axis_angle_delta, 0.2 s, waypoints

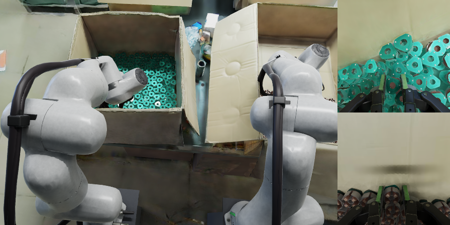R 595 -484 60, 0 0 -100, 0 -100 0, 36. L 442 391 85, -4 65 -76, 94 -24 -25, 30. Camera -18 38 1163, 38 2 -92, 8 -100 1

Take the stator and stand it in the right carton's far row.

right position: -0.2 0.1 5.2; rotation: -0.56 0.76 -0.33 0.5; gripper: 5.6
left position: -0.1 -0.8 5.3; rotation: 0.53 0.82 -0.22 0.6; gripper: 0.1
